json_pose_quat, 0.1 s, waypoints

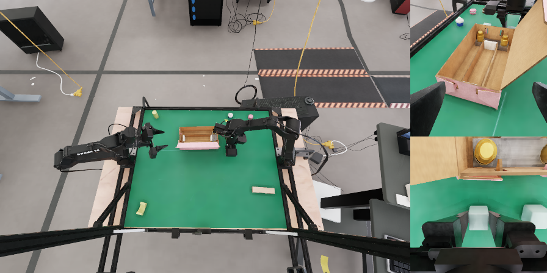R 98 -139 18, 0 0 -100, 100 1 0, 31. L 79 225 154, 29 -86 -42, -95 -32 0, 79. Camera -302 -5 1027, 41 1 -91, 1 -100 -1
{"right": {"position": [0.098, -0.139, 0.018], "rotation": [0.003, -0.704, -0.710, 0.000], "gripper": 0.031}, "left": {"position": [0.079, 0.225, 0.154], "rotation": [0.314, 0.683, -0.491, 0.440], "gripper": 0.079}}

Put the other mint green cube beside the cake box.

{"right": {"rotation": [0.005, -0.703, -0.711, 0.000], "gripper": 0.040}, "left": {"position": [0.079, 0.225, 0.153], "rotation": [0.314, 0.684, -0.488, 0.442]}}
